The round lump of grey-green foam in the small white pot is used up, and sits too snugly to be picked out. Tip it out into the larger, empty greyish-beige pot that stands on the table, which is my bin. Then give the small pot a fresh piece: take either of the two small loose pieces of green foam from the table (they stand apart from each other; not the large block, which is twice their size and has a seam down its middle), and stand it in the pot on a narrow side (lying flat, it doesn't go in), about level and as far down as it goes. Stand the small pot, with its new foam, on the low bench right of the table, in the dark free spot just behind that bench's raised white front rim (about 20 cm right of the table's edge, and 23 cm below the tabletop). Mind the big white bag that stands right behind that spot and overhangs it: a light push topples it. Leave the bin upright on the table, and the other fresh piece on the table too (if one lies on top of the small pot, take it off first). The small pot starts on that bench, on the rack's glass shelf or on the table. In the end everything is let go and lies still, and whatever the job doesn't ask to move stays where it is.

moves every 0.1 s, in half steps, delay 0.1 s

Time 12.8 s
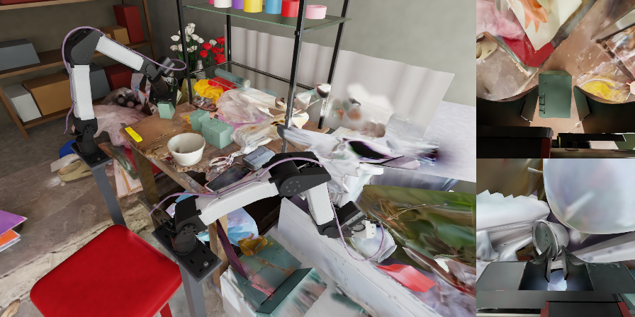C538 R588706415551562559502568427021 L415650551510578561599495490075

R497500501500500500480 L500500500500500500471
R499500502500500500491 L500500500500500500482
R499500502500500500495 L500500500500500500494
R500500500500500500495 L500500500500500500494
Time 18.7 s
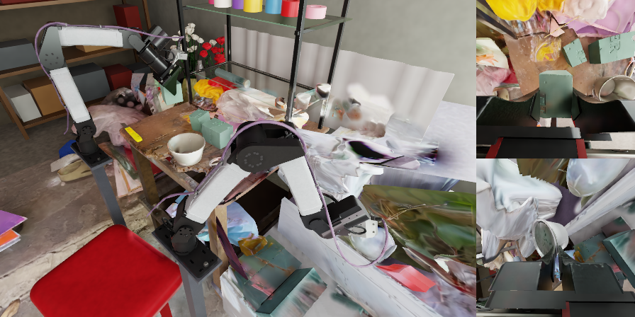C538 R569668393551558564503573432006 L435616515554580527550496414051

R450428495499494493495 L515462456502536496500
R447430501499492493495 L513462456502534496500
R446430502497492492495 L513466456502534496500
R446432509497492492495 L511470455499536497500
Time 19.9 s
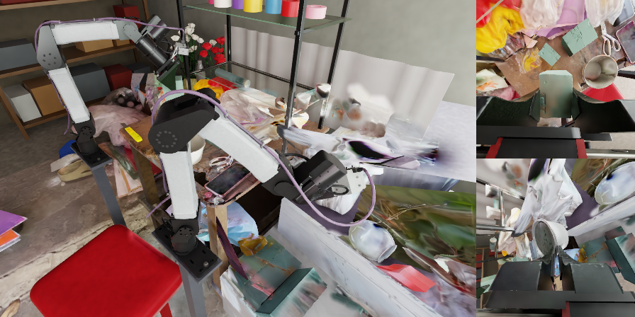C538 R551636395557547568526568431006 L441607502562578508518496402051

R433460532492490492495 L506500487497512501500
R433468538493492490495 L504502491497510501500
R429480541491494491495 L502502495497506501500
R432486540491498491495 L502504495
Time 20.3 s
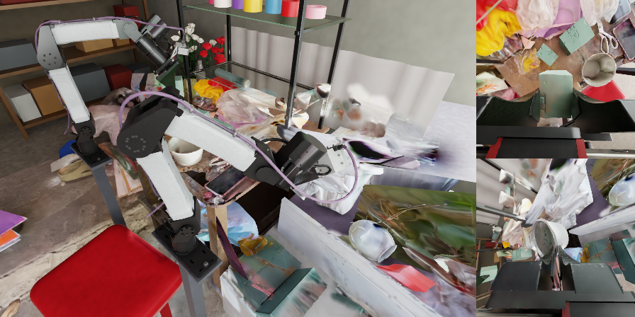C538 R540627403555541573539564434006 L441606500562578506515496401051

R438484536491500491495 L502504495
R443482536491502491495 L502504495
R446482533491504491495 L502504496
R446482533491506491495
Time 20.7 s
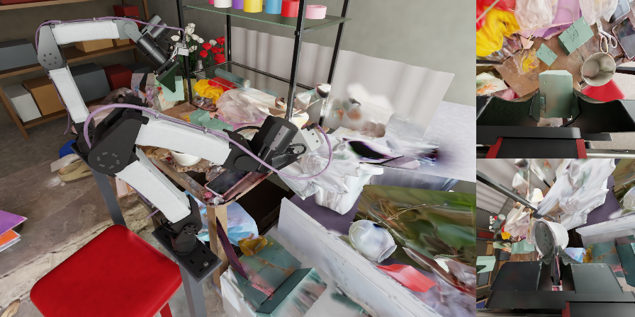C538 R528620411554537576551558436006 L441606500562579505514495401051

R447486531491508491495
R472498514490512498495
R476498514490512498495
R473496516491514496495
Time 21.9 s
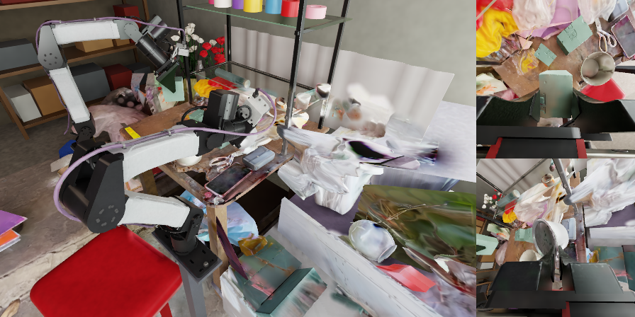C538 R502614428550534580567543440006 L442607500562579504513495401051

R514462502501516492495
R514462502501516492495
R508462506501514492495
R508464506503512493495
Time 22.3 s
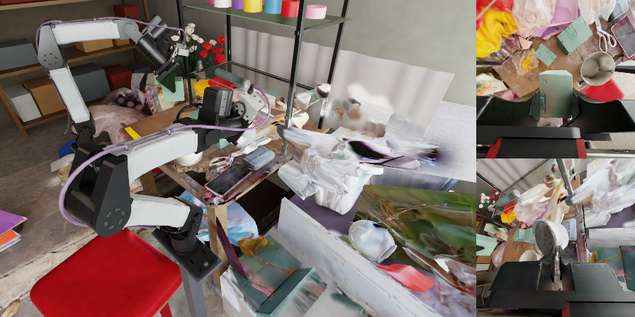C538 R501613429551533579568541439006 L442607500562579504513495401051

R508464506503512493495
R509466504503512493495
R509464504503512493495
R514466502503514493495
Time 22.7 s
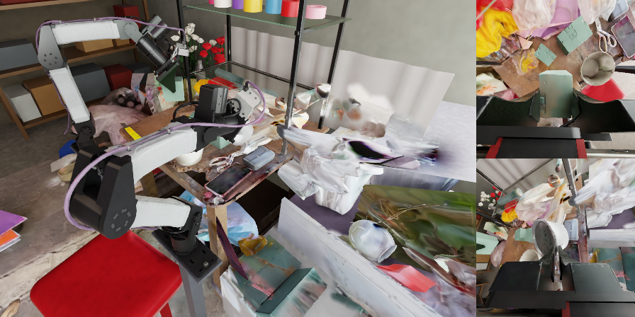C538 R499612430551532580569540440006 L442607500562579504513495401051

R518468499502514495495
R521470498504514495495
R521470498504512495495
R521470498504512495495
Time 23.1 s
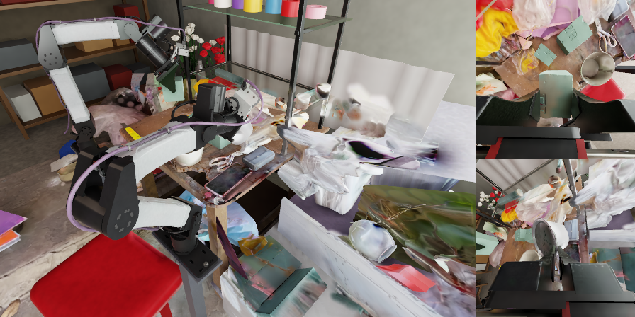C538 R499611430552532579569539439006 L442607500562579504513495401051

R519470497503512497495
R516474498503510497495
R512488499501508498495
R507504499
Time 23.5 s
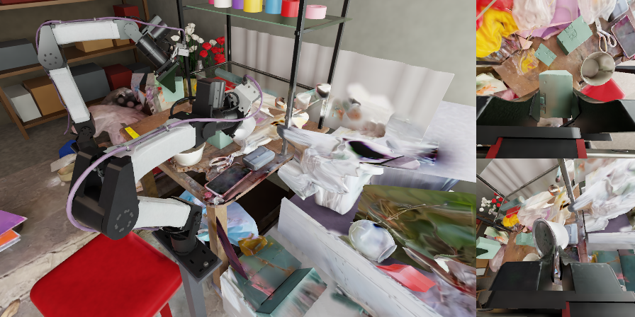C538 R501607430556529578567539437006 L442607500562579504513495401051

R502508501
R499508502
R497506503
R499504502
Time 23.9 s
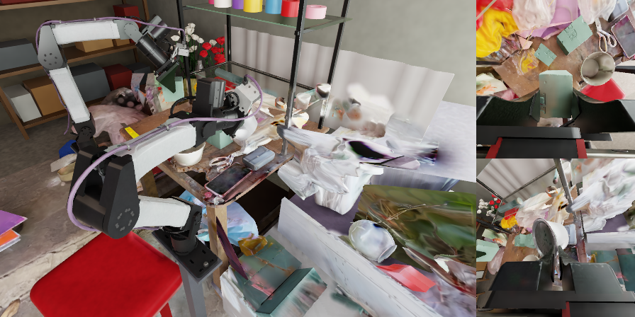C538 R502608430557529577566539436006 L442607500562579504513495401051

hold
hold
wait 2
R481502513499492488495
R463504525495486476495
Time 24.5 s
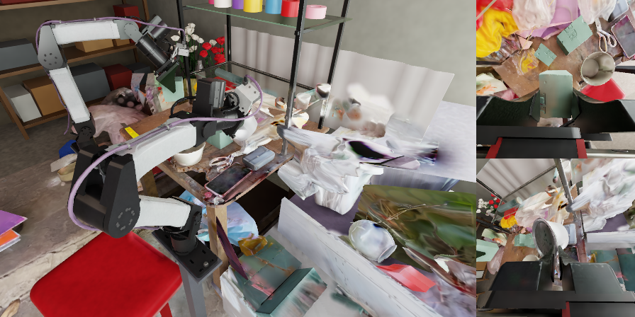C538 R501608430557530577566539436006 L442607500562579504513495401051

R446508537493482462495
R450514539493482453495
R457516538492486448495
R463510538494488445495
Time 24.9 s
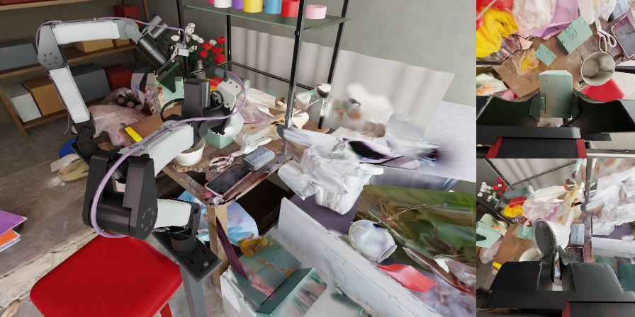C538 R489610437549525584581524446006 L442607500562579504513495401051

R461502538495488443495
R461498538497488444495
R461498538497488444495
R461500539498486445495
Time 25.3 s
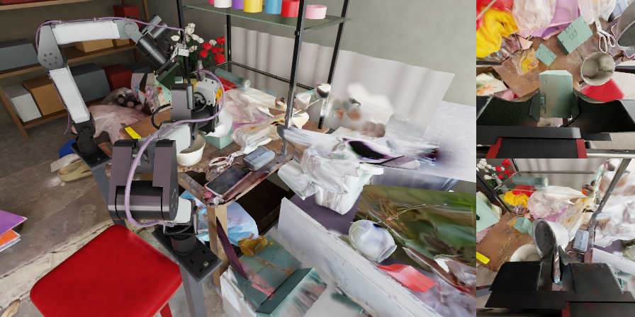C538 R480612444543517588590500456006 L442607500562579504513495401051

R460502537497486444495
R458500536498484445495
R461498529498484445495
R469498521498484445495
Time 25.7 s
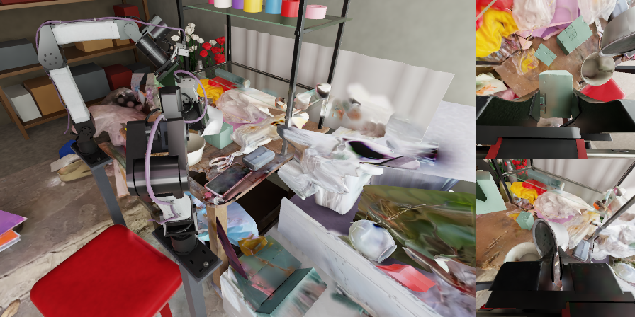C538 R471614452535510593591473469006 L442607500562579504513495401051

R475500511498482445495
R478502505497482444495
R476504505495480443495
R472506505495476443495
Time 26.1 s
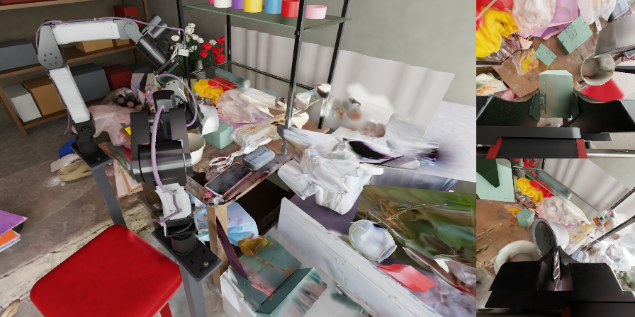C538 R469614453530506595585453476006 L442607500562579504513495401051

R470506504494474445495
R466506502492472444495
R462504503491470446495
R464506502492472448495
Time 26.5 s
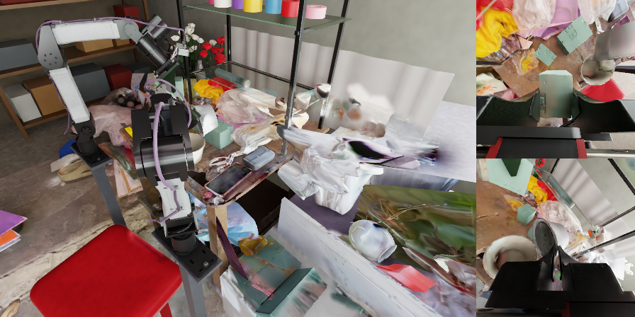C538 R466613454521504598573433487006 L442607500562579504513495401051

R470510500493476457495
R472514499493478462495
R472514499493480462495
R472516499493480462495
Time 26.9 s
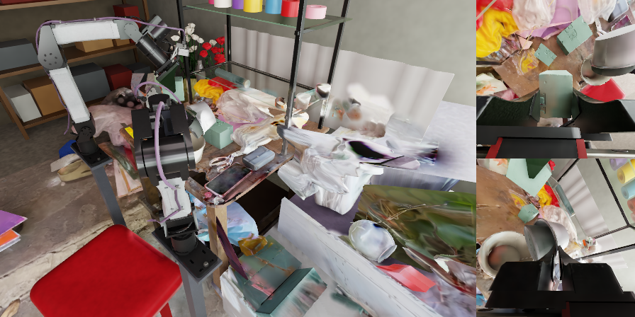C538 R463612455513504599561421495006 L442607500562579504513495401051

R477518498493482471495
R481518498494484473495
R481518498494484475495
R484518497494488480495
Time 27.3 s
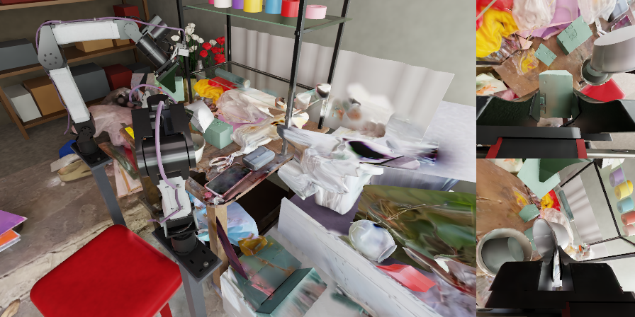C538 R461611456508504600552414500006 L442607500562579504513495401051

R486520496496490485495
R489520495496492489495
R491520496495492491495
R492520494495492491495
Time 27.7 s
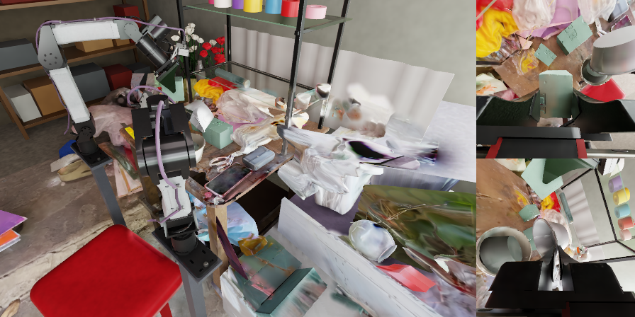C538 R460611456507505600549413501006 L442607500562579504513495401051

R492520494497492492495
R494518495496494494495
R495508498
R496496500
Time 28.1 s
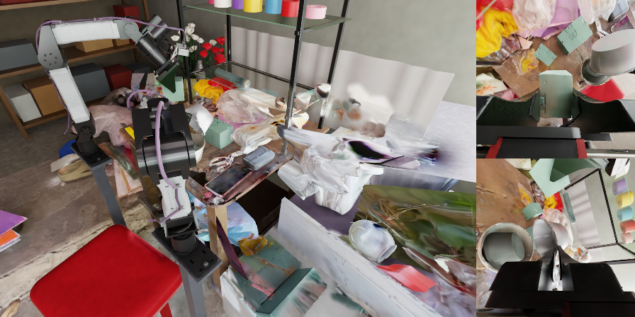C538 R460614455504507600546411505006 L442607500562579504513495401051

R497496501
hold
hold
hold
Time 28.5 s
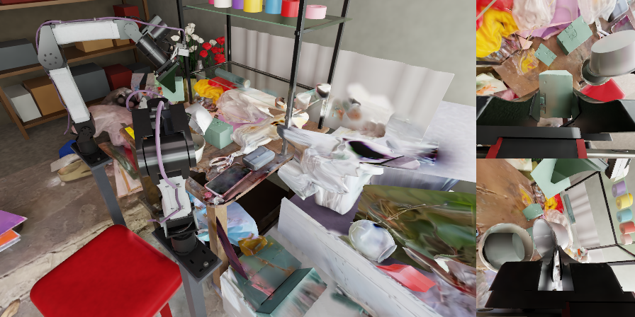C538 R459614455503507600546411505006 L442607500562579504513495401051

hold
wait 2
R511492500499506513495
R521484503498510525495
R533474504497514540495
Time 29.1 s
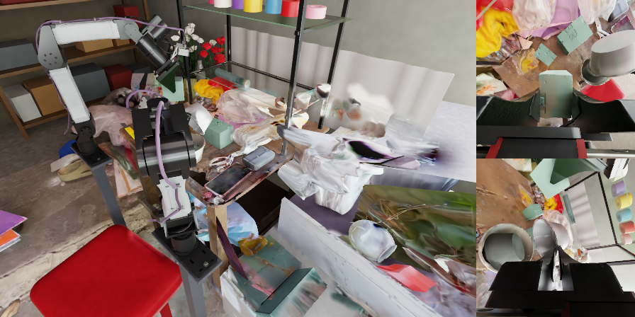C538 R459614455503507600548413505006 L442607500562579504513495401051

R541460507498518549495
R548448506499522556495
R544450504496520557495
R543460502494520558495
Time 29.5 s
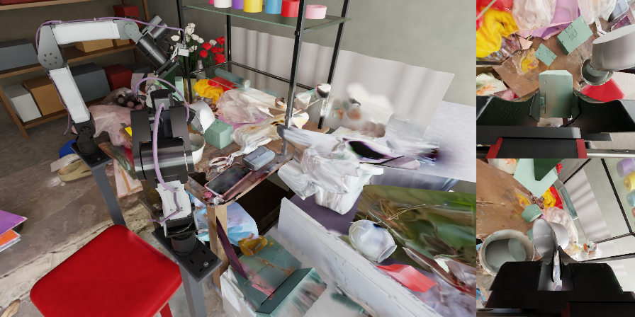C538 R464609457510509599567426500006 L442607500562579504513495401051

R545468498492520558495
R542476495491520559495
R538478493493518560495
R532486488493518560495
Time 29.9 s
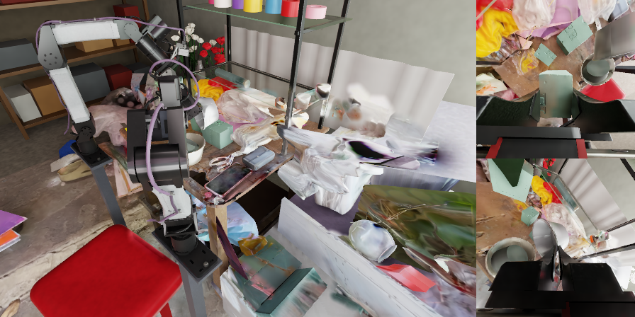C538 R470607458517516597584445494006 L442607500562579504513495401051

R526492485495518561495
R521498483495520561495
R521498483495520559495
R520496485497522560495
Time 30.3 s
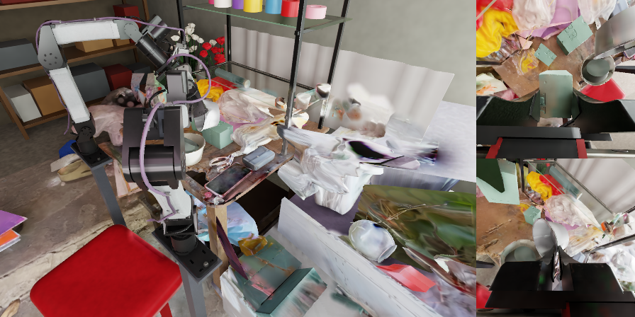C538 R472609457520525595594469488006 L442607500562579504513495401051

R522496486497522560495
R520498485497522560495
R520500485497522560495
R517502486497522560495
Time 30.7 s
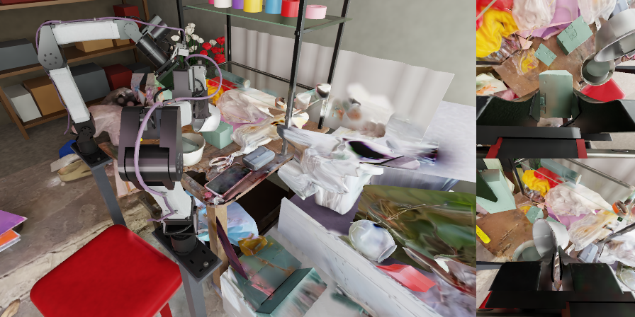C538 R474612455522532592598494479006 L442607500562579504513495401051

R517502486495522559495
R516502488495522559495
R517502490495522559495
R516506489494520557495 L520490480
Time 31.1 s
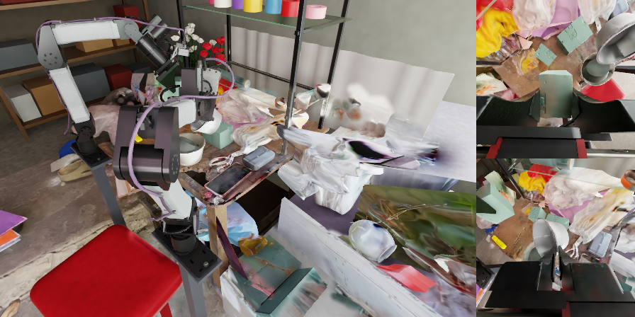C538 R476613454522538590593518469006 L442607500562579504513495401051

R513510490493518554495 L541478461
R509506491494516548495 L551472450
R508504492496514544495 L552472447
R510500493495514541495 L545476448498494504500
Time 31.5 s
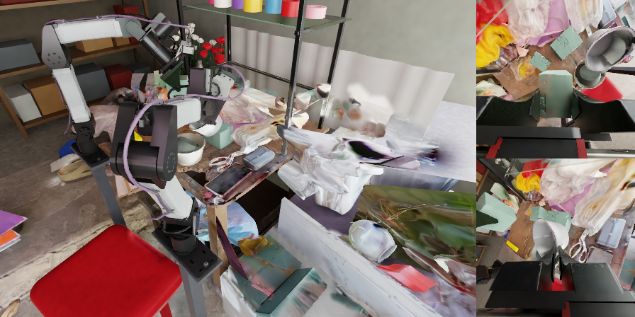C538 R477616453519545587585537462006 L450602492564577502509495401051

R512500492495516540495 L548476447498492505500
R510496493497512531495 L530486461498492505500
R510498493496512533495 L532492462499490506500
R512500492494514537495 L534496458499490508500
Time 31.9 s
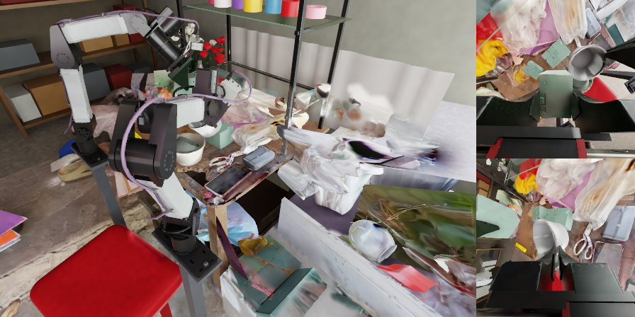C538 R478617453517548586577548458006 L458598485564577502509495401051

R515502491494516539495 L546494450499492506500
R513502490494516543495 L549504443498494505500
R512502492495516546495 L546512446499492506500
R510500491495516541495 L537516457499492506500
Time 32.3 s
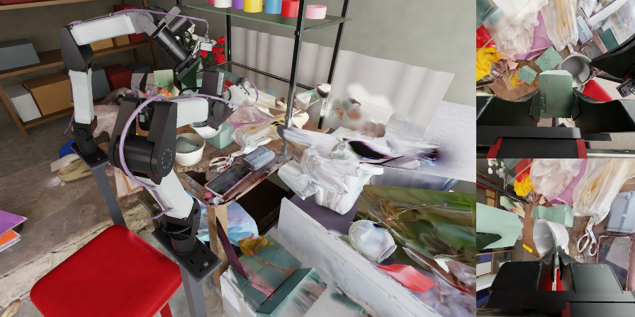C538 R479619452514552584565559452006 L468596475564577502509495401051

R510500493495514541495 L538520458500492504500
R508496492495514540495 L537520462500492504500
R510496493496514538495 L538518464500492504500
R508496492496512533495 L531524470500494504500
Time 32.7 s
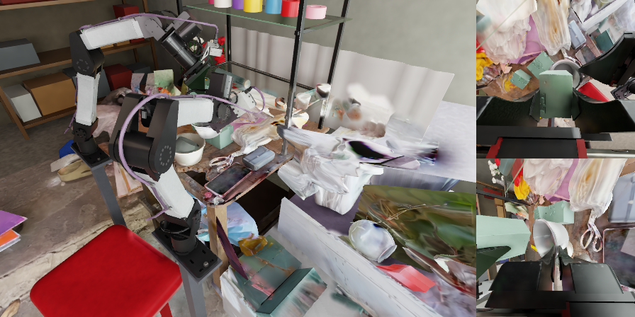C538 R480620452510556582551568448006 L475598468564577502509495401051

R505494494497510527495 L519528478500492504500
R505494494497508523495 L511530485500494504500
R505494494495506517495 L509522491501494503500
R505494494496506514495 L509526495
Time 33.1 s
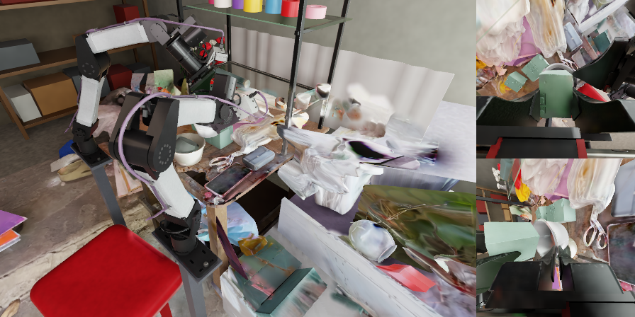C538 R480620452508556582544572447006 L478600465563578502510495401051

R505494494495506511495 L510532498
R507492494496504509495 L509536500
R507492494497504507495 L510536498
R503496497 L512524499
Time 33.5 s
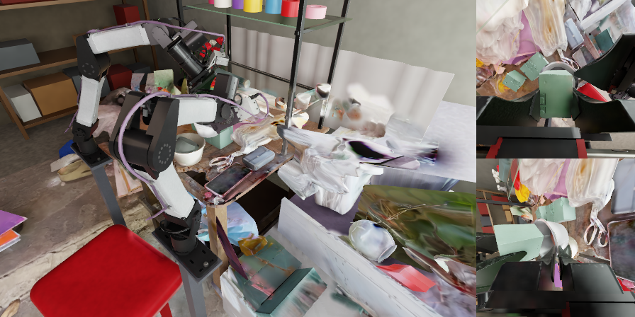C538 R481619451507557582541573445006 L477605465560580503511495401051

L512516499500496496500
R499502497 L512510499501496494500
R500500500 L510508498501496494500
L508504497501498494500
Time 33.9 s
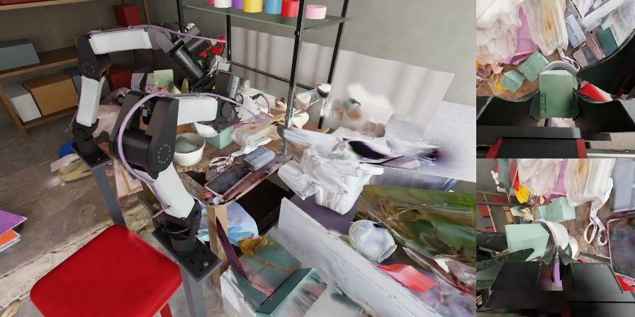C538 R481619451506559581539573444006 L478608465559581503511495401051

L508496497501498494500
L508492497501498492500
L507492499501498494500
L507492499501498494500
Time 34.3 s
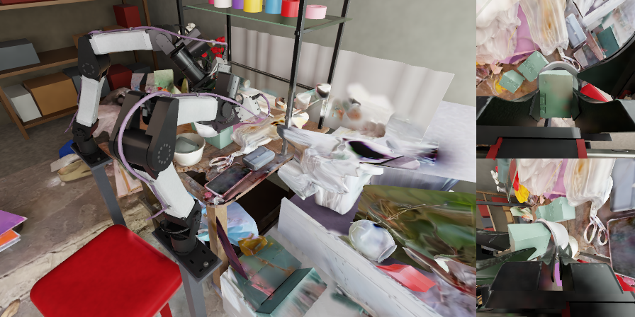C538 R481619451506558581539573444006 L478608465560580503511495401051

L505492498501498494500
L503494499
L498494499
L497486501
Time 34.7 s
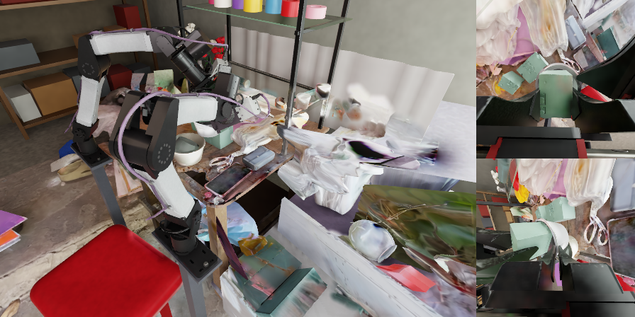C538 R481619451506558581539573444006 L479609464560580504512496401051

L499484502
L499486502
L500492500
hold
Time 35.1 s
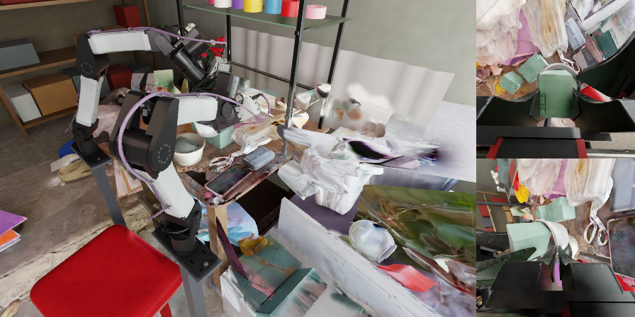C538 R481619451506558581539573444006 L479607464562579504512496401051

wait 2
L497508497
L494516495
L494530495
L495540496
L502542496
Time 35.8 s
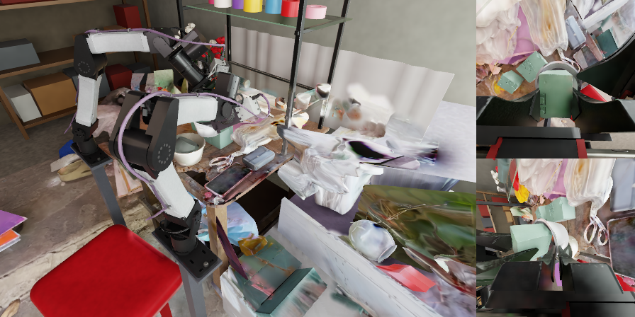C538 R481619451506558581539573444006 L477611464561579504512496401051

L505540498
L506530496
L506522496
L503514497
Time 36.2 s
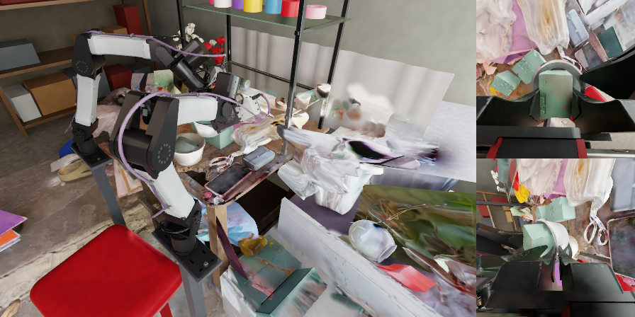C538 R481619451506559581539573444006 L478616464561579504512496401051

L503510499
L502508501
L500508500
L500508500500500500514
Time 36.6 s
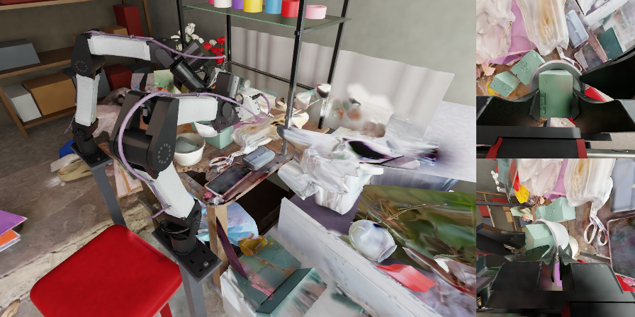C538 R481619451507558581539573444006 L478617463562579504512495401053

L500508500500500500512
L500508500500500500508
L497508501
L497506501
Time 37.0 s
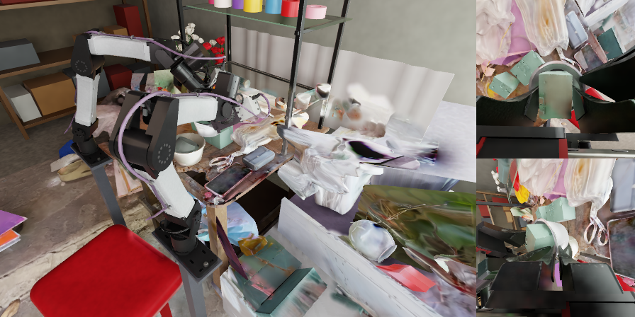C538 R481619451507558581539573444006 L478618463562578504512495401063

hold
L498486499
L498470499
L494444499
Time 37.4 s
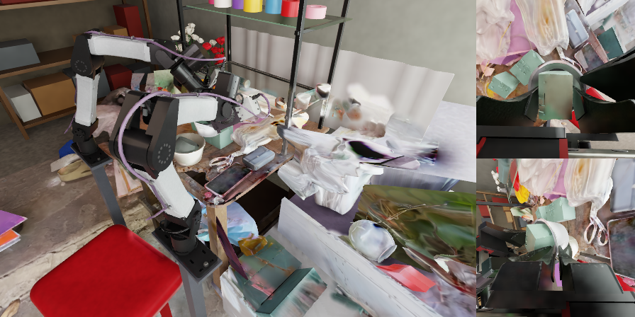C538 R481619451507558581539573444006 L478616463563578504512495401063

L486418498
L473410497
L456418496501500512500
L456458496502500516500
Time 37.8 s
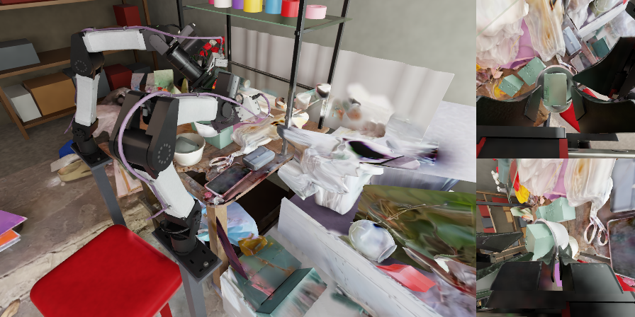C538 R481619451507558581539573444006 L479600463568573504512494401063

L461498498502500521500
L470534500501500522500
L478534501502500521500
L485528500502500516500
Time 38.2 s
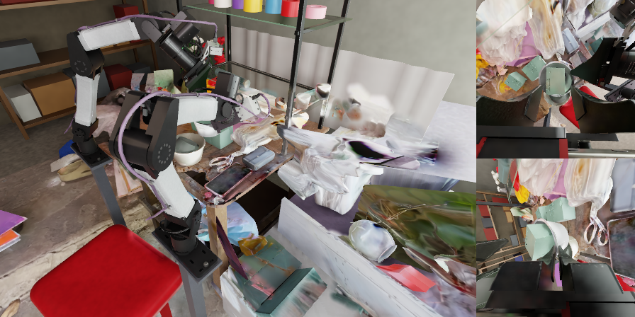C538 R481619451507558581539573444006 L476596463567574504512494401063

L487526501500500515500
L492524499501500513500
L498520499500500509500
L503516499499500506500
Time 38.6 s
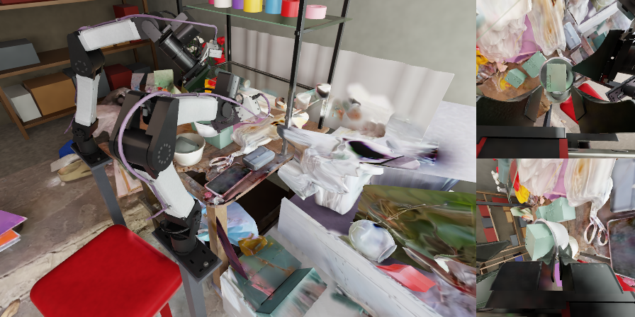C538 R481619451507558581539573444006 L474598463563578504512496401063

L501512498
hold
hold
L503496499
